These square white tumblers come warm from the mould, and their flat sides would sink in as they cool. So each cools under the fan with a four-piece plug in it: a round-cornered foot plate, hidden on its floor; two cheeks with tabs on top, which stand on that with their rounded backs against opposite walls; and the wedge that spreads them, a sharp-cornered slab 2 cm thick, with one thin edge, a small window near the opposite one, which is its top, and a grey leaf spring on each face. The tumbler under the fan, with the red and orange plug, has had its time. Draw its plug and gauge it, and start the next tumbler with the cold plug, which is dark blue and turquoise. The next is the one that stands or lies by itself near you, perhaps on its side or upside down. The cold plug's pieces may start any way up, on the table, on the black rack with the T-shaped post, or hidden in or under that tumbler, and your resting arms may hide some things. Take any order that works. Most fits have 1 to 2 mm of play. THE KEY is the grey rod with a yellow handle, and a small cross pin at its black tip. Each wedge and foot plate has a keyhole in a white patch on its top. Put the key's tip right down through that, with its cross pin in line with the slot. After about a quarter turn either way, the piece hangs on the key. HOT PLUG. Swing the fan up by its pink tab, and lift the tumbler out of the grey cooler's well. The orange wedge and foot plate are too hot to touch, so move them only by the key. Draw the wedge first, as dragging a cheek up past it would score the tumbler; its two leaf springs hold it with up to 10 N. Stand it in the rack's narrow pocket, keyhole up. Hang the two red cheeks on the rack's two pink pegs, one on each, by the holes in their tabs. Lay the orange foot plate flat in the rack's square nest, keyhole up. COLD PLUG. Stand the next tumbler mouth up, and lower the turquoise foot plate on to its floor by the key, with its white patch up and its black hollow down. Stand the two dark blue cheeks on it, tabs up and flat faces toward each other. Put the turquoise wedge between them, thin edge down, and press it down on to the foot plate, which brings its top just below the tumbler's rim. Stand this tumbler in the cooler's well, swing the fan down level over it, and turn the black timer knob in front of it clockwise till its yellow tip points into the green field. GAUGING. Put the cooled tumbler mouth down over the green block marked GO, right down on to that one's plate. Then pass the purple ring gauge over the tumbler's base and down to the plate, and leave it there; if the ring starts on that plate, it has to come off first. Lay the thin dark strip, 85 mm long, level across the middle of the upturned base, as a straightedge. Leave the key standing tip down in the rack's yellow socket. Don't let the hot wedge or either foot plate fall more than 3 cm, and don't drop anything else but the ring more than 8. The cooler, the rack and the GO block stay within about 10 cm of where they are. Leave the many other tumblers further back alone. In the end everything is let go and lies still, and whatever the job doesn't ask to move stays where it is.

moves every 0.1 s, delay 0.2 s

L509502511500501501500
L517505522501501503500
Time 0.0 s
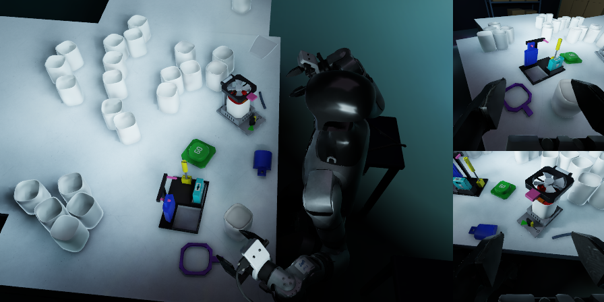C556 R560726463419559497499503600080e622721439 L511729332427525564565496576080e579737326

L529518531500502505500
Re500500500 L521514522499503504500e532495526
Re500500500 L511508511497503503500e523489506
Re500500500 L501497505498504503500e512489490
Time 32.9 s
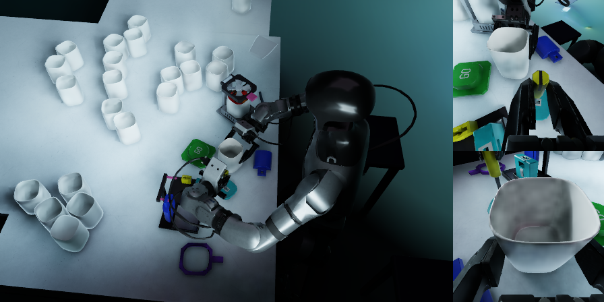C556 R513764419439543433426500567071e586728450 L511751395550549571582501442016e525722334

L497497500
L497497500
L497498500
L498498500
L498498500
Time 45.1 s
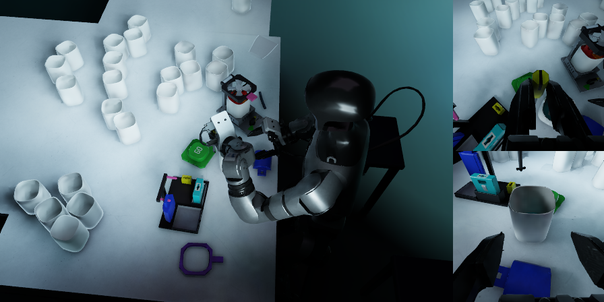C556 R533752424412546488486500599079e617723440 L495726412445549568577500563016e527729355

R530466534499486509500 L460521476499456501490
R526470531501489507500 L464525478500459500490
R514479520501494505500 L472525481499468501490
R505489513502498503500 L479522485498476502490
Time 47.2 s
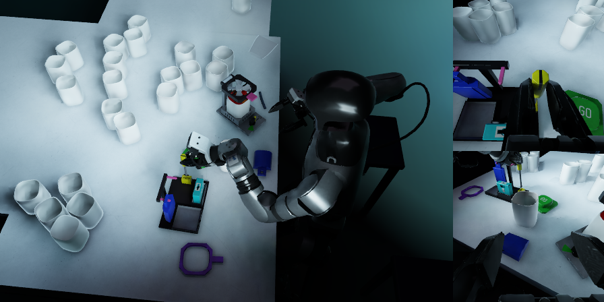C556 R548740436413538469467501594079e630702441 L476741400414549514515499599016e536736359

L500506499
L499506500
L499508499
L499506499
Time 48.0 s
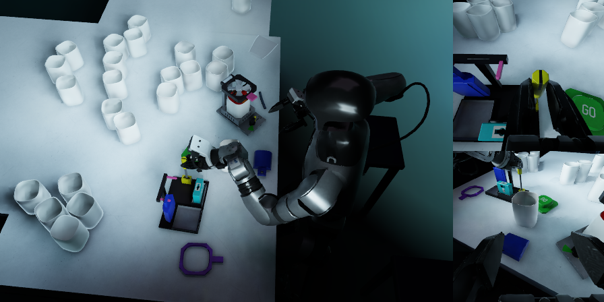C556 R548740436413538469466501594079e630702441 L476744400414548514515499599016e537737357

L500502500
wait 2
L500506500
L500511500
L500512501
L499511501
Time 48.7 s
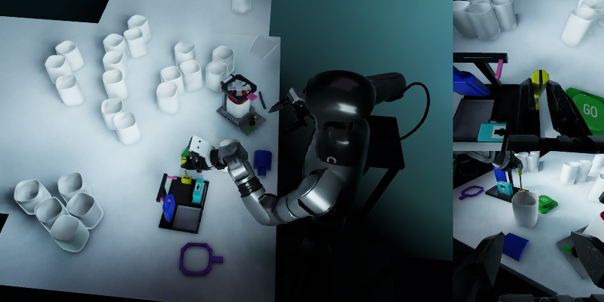C556 R548740436413538469466501594079e630702441 L476746400414549514515499599016e537737357

L499506500
hold
hold
hold
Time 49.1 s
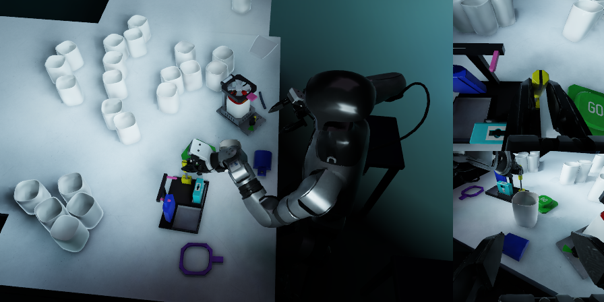C556 R548740436413538469466501594079e630702441 L476749400414549514515500599016e538738356

hold
L500499500500499500514
L500499500500499500514
L499499499499499500511
hold
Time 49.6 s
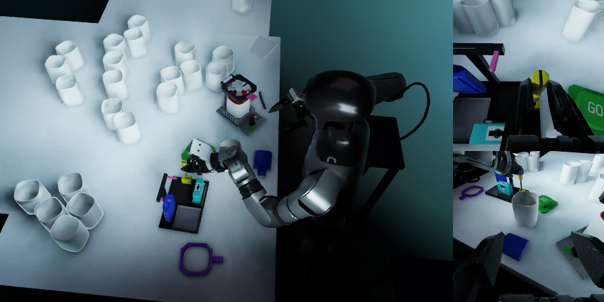C556 R548740436413538469466501594079e630702441 L476749400414549514515499599027e538738356

hold
hold
hold
hold
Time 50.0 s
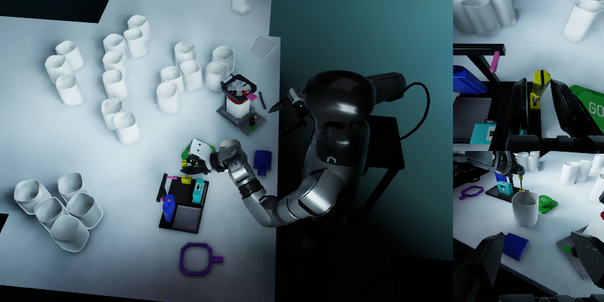C556 R548740436413538469466501594079e630702441 L476749400414549513515500599028e538738357

hold
L505495499
L509490499
L515483499
L520481498
L517475488500501501500
L513471479500501502500
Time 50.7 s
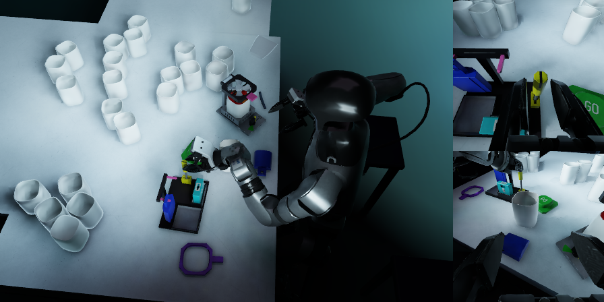C556 R548740436413538469466501594079e630702441 L479744399413548512514501599028e538738357

L502477459501502505517e506506483
L495486444501502507517e510508464
L485504436501501509510
L480514441501501510500
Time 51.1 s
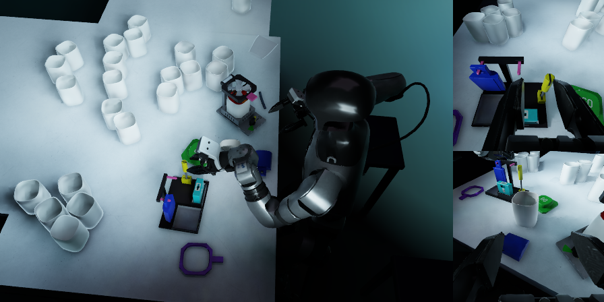C556 R548740436413538469466501594079e630702441 L482736390412545514515500599040e540739354

L475522458503501508500
L472521472503501507500
L480514485502500505500
L490508492
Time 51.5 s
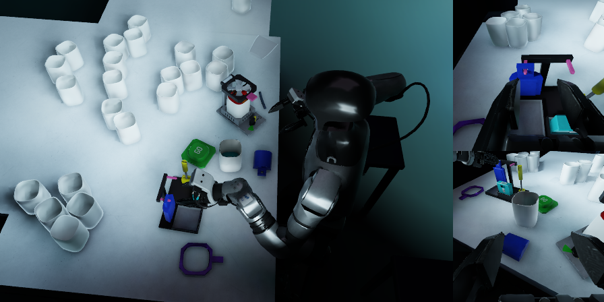C556 R548740436413538469466501594079e630702441 L473743370408536515516500599045e546740335

L498502497
L500502497
L500501497
L500501497
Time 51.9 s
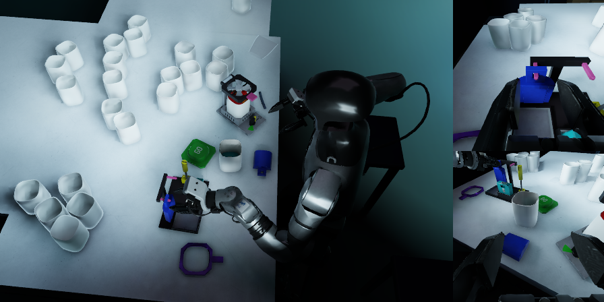C556 R548740436413538469466501594079e630702441 L471745369407534515516500599045e547740333

L500501498
L500501498
hold
hold
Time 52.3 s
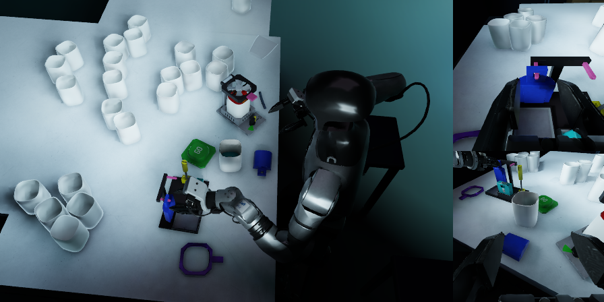C556 R548740436413538469466501594079e630702441 L471745369407534515516500599045e547740333

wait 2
L491503501500499499500
L482507503499498498500
L480508504
L484509505
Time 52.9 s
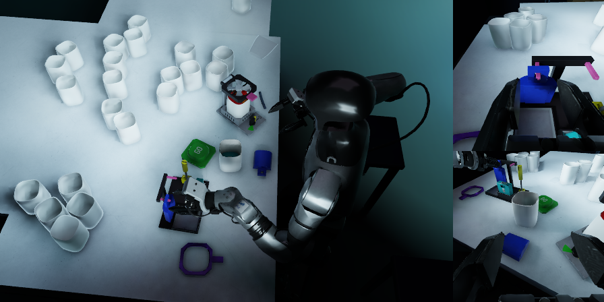C556 R548740436413538469466501594079e630702441 L469745368407535514515500599045e546739333

L492505503500500500471
L496501503500500500471
L499499504501500500482
L499499502500500500489
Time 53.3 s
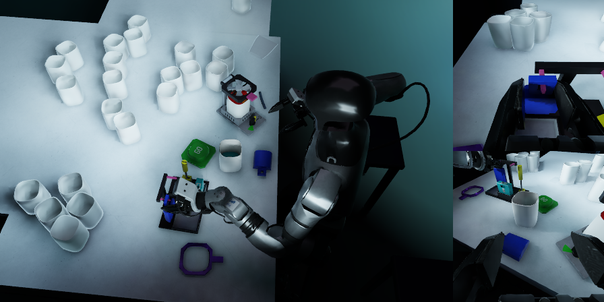C556 R548740436413538469466501594079e630702441 L464748369408536513514501599031e542739336

L500499502501500500489
L500499502500500500489
L500499502
L500499502
L500499502
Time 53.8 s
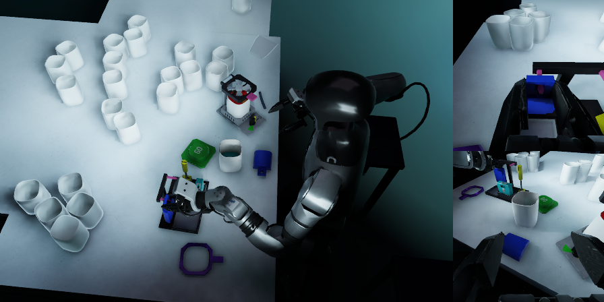C556 R548740436413538469466501594079e630702441 L464748369408536513514501599028e542739336

hold
hold
hold
hold
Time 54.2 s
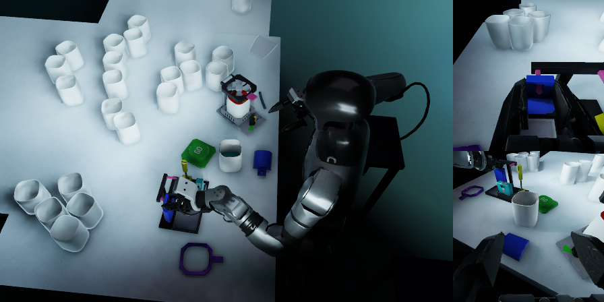C556 R548740436413538469466501594079e630702441 L464748370408536513514501599028e542739336

L505499499
L510499498
L518498498
L522498497
L533493493503507500490
L542489490505513500490
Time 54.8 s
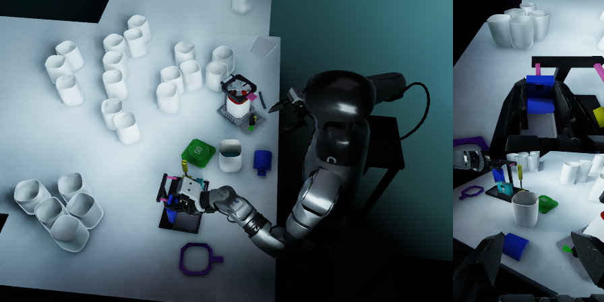C556 R548740436413538469466501594079e630702441 L468748369408536512514502599028e545739334

L554478495509525501490
L561468503512533502490
L555458514514539503490
L547451524514542503490
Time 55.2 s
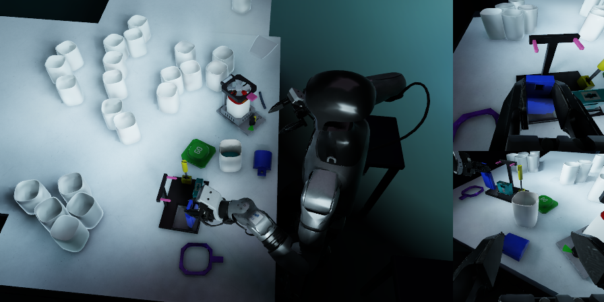C556 R548740436413538469466501594079e630702441 L487745365415538536537495593028e557735321

L532447536512543503490
L525449543510543502490
L516456553506540500490
L512467556502536497490
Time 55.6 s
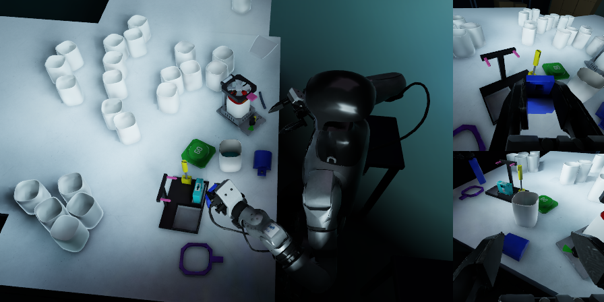C556 R548740436413538469466501594079e630702441 L499730375439528574575488566028e560726311

L512485563498531495490
L512502565494526492490
L515523565491520491490
L515537562488516492490
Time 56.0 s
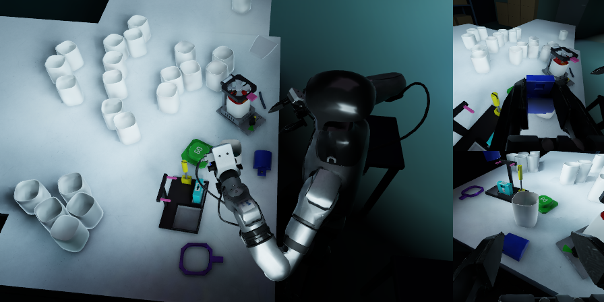C556 R548740436413538469466501594079e630702441 L505714401481522596597491522028e535720320

L512543548489510494490
L507538536491505497490
L503529522495501498490
L501518516498500499490
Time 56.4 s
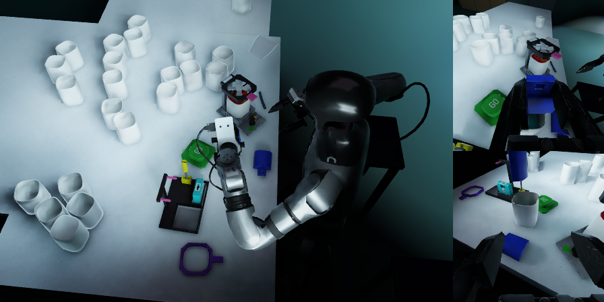C556 R548740436413538469466501594079e630702441 L511723420499532595599486506028e524721335

L497508507
L496502503
L496498500
L497497500
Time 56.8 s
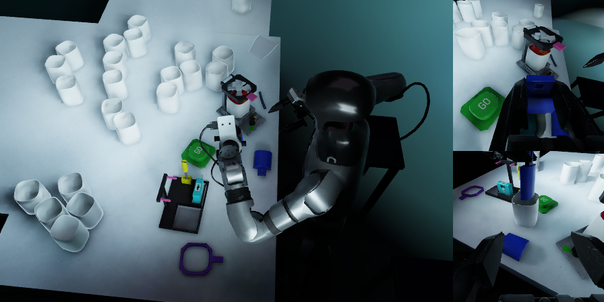C556 R548740436413538469466501594079e630702441 L512730425501536593599485505028e524724340

L497496500
L497496500
L497496500
L498497500
L499498500
hold
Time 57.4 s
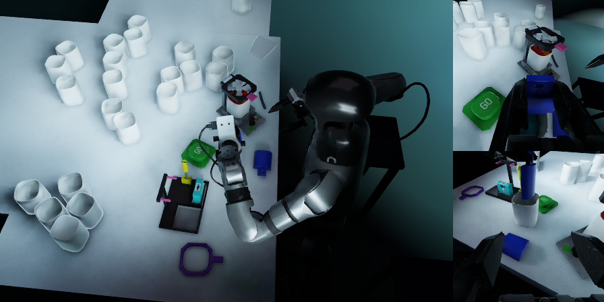C556 R548740436413538469466501594079e630702441 L512730425500535594599485506028e524724340

hold
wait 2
L500505500
L501510500500501498490
L501513500
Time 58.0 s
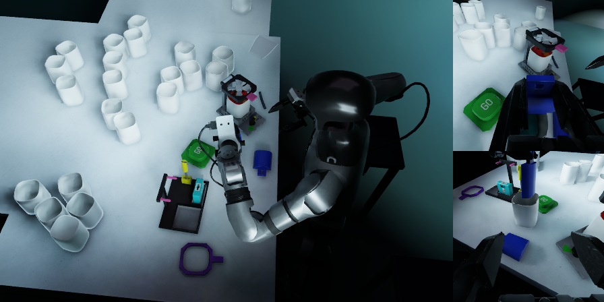C556 R548740436413538469466501594079e630702441 L512730425500535594599485506028e524724340

L501514500
L497510499
L493506499
L494506499
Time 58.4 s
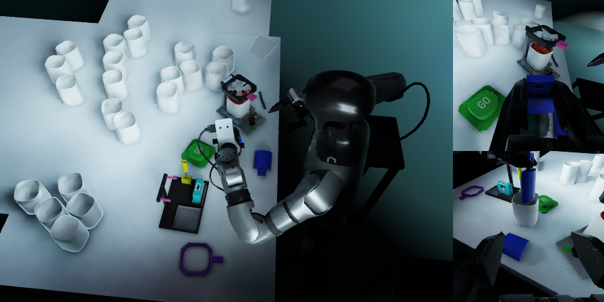C556 R548740436413538469466501594079e630702441 L511733425501534594598483505028e525725339

L496508500
L503507500499500506490
L508509500499500511490
L508506500499500509490
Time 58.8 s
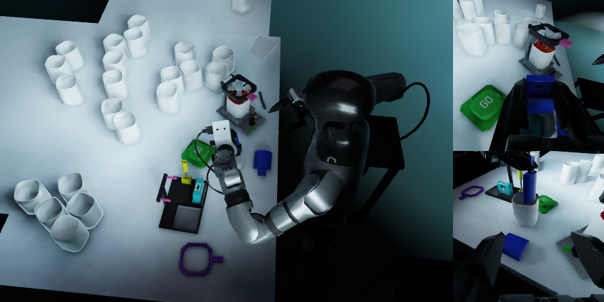C556 R548740436413538469466501594079e630702441 L510735425501534594598483505028e525725339

L504502500499500505490
hold
L501501500
L501501500
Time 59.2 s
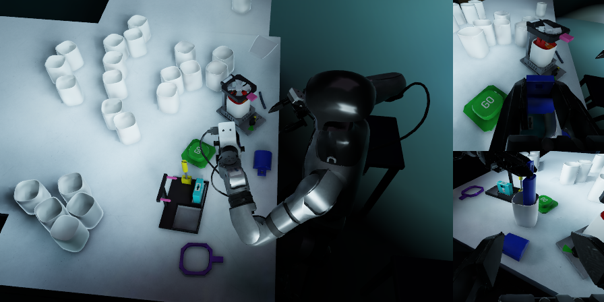C556 R548740436413538469466501594079e630702441 L511736425498535594599491505028e526726339

hold
hold
hold
L501505500500500501490
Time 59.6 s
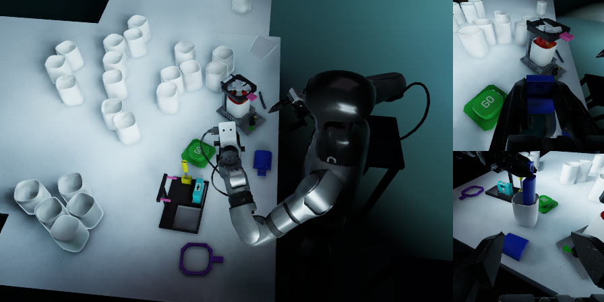C556 R548740436413538469466501594079e630702441 L512736425498535594599492505028e526726339

L501509501500500502490
L501515502
L501518503500500502490
L502521503500501502490
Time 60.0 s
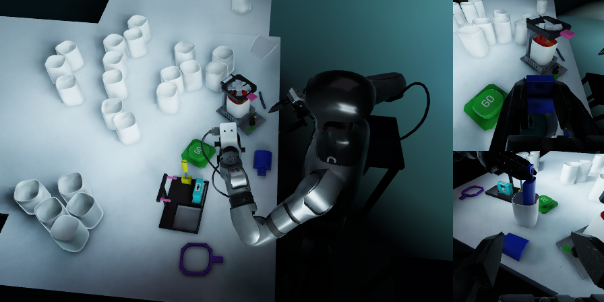C556 R548740436413538469466501594079e630702441 L512739425497535593600494506028e527727339

L503521503500501503490
L503520503
L504518504501500503490
L503514503
